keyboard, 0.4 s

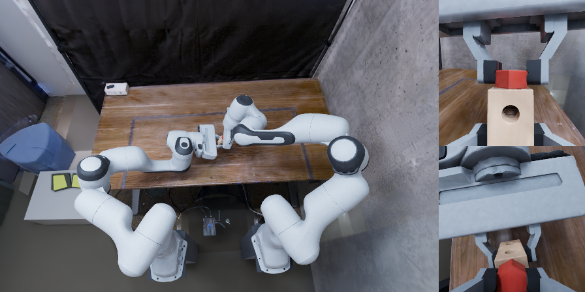R 26 1032 595, -28 96 -7, 7 10 99, 22. L 9 1083 592, 96 27 7, 9 -6 -99, 29. Camera 1221, 0 89 46, 100 0 0

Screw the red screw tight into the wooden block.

R> d2 r9 w3 q2 l1 x10 L> r1 x11
